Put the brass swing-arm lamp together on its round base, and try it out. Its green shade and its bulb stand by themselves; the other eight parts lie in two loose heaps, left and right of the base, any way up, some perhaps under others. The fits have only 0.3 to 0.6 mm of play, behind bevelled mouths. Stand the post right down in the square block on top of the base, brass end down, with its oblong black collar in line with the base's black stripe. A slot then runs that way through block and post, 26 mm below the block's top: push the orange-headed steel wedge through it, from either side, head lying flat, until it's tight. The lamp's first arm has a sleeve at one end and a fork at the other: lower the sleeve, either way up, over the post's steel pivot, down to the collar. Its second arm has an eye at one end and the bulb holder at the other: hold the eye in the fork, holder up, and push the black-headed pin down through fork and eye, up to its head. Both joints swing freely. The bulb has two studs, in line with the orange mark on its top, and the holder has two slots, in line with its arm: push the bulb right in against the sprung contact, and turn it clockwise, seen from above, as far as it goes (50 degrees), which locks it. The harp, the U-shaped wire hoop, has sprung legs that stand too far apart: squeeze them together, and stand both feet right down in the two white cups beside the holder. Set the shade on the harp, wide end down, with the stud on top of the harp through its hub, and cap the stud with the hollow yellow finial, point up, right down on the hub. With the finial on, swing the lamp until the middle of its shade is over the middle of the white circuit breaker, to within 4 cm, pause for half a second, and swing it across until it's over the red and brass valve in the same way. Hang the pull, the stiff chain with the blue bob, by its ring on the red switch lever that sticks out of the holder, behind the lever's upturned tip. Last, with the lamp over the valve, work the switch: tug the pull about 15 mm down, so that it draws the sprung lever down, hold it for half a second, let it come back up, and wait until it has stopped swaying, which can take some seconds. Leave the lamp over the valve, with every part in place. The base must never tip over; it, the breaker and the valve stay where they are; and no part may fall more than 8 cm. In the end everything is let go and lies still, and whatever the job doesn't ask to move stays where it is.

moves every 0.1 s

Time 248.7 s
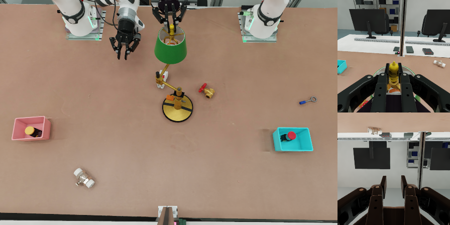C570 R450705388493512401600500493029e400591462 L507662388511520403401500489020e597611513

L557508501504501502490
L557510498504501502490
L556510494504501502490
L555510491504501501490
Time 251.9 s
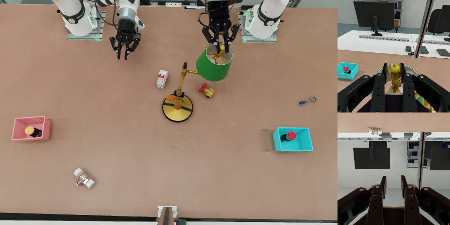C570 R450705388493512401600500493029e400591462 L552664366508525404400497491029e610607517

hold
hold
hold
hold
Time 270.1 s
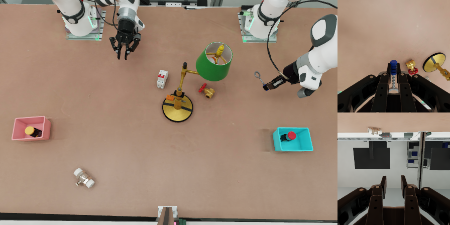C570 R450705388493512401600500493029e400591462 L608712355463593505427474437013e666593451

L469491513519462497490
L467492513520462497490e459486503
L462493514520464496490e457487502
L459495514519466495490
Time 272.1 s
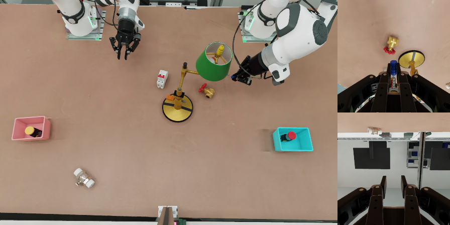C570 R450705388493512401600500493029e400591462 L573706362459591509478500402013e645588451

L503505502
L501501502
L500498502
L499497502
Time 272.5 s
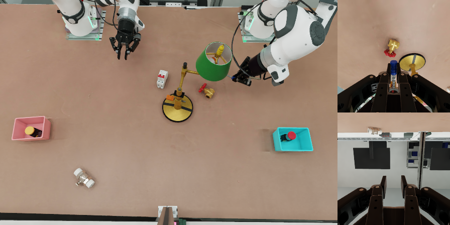C570 R450705388493512401600500493029e400591462 L574707363461592509478500402013e643588451

L499497502
L498497502
L498497502
L498497502
L498497502
L498497502
L498497502
L499499502
hold
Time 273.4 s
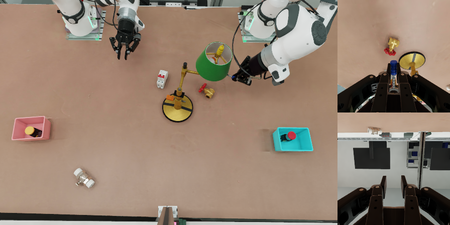C570 R450705388493512401600500493029e400591462 L574706363459591509478500402013e644588452

hold
L501502501
L501502501
hold
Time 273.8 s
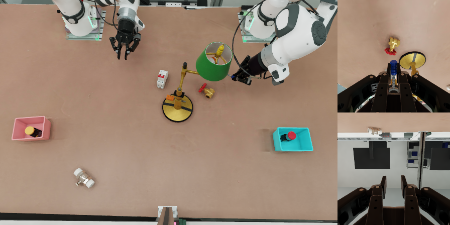C570 R450705388493512401600500493029e400591462 L574707363459591510478501402013e645588452

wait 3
L501502498
L501504498
L500506498
L500507498
L499507498
L498506497
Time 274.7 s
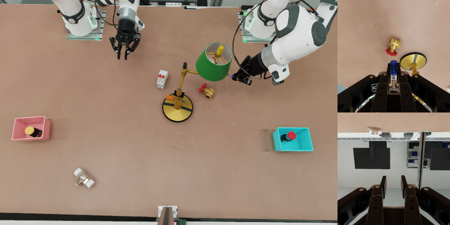C570 R450705388493512401600500493029e400591462 L574707364459591510479501402013e645588452

L498505496
L498504496
L499504496
L499504496
L499504496
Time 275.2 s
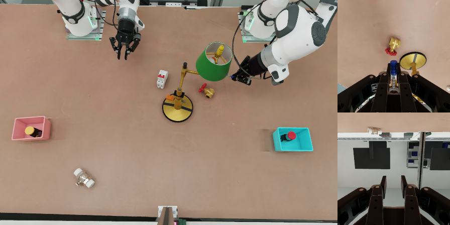C570 R450705388493512401600500493029e400591462 L574708364459591510479501402013e645588451

L500504497
L501505497
L501506497
L501507498
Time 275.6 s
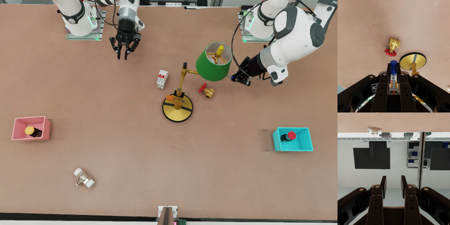C570 R450705388493512401600500493029e400591462 L574709363459591509478500402013e643588451

L501508498
L501508498
L500507499
L500506499500500501490
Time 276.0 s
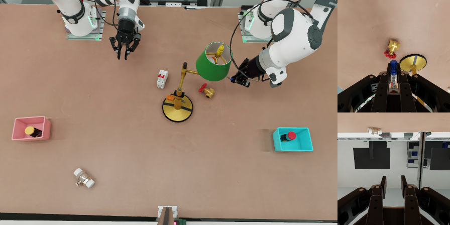C570 R450705388493512401600500493029e400591462 L574712363459591509478500402013e639588450

L499506500501500503490
L497507500502501508490
L496509501503501512490
L494511503505501517490
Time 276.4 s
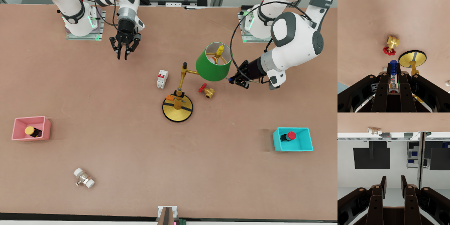C570 R450705388493512401600500493029e400591462 L572714363449585511479499402013e634588449

L492513503505501519490
L490514500506502522490
L488516499506502523490
L486518499507503525490
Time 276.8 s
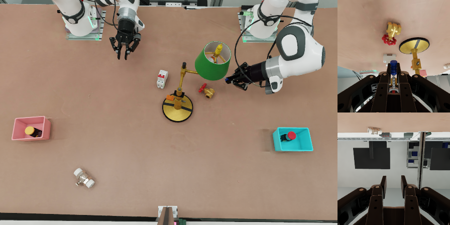C570 R450705388493512401600500493029e400591462 L568716365428568514478497402013e616592446

L485518500508502527490
L483515501509502528490
L483511502509502529490
L482507503509502530490
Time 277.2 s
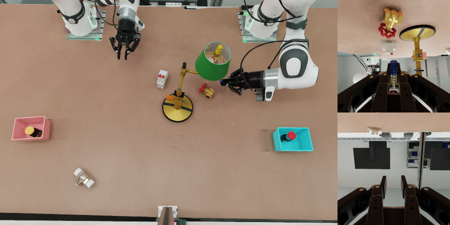C570 R450705388493512401600500493029e400591462 L563721365412544519478497403013e603603432

L482505504509502530490
L482503504509502529490
L483501504509502528490
L484499504509503526490
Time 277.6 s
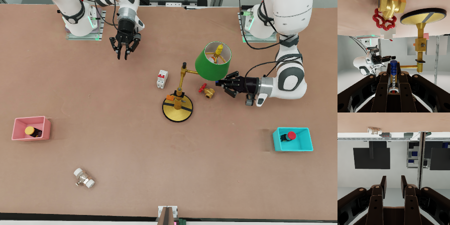C570 R450705388493512401600500493029e400591462 L557723367404516521478496403013e600616418

L485498504509503525490
L490497502507502518490e510528471
L495497501505502511490e510516482
L499494500504501506490
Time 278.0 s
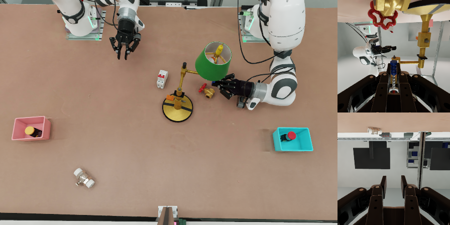C570 R450705388493512401600500493029e400591462 L554725367403499523477496403013e600625409

L500491500503501503490
L501491501503501502490
L501492502504501502490
L501493503504501502490
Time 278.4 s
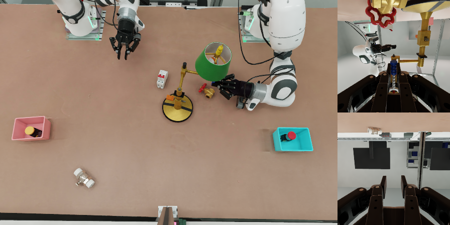C570 R450705388493512401600500493029e400591462 L554724367403497523477496403013e601626409

L502494502504501501490
L502495502
L502496502
L501496503
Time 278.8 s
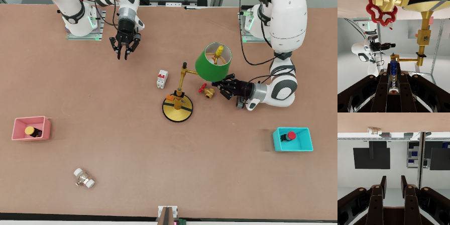C570 R450705388493512401600500493029e400591462 L554723367403496523477499403013e602626408

L501497503
L500497502
L500497502
L499498501
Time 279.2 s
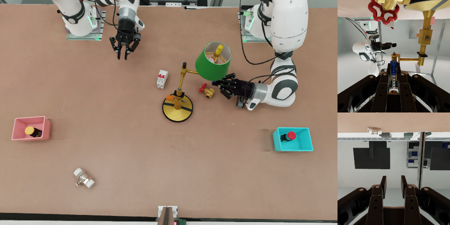C570 R450705388493512401600500493029e400591462 L554722367403496524476499403013e602625408

hold
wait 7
L503502500
L505502499
L507502499
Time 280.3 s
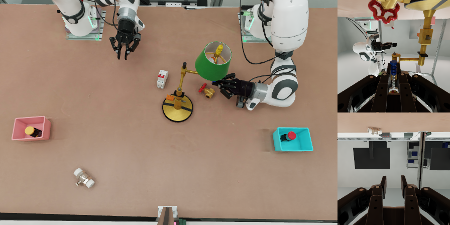C570 R450705388493512401600500493029e400591462 L554722367403496524476499403013e602625408

L510502498
L511502498
L512502497
L509501498
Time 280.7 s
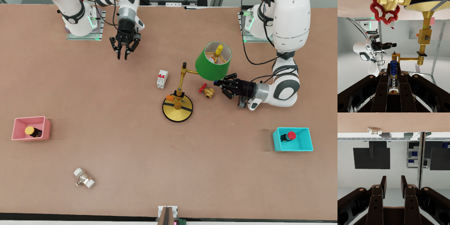C570 R450705388493512401600500493029e400591462 L556723367403497524476500403013e603625408

L507501498
L505501499
L505501499
L505501499
L505501499
L504501499
L504501500
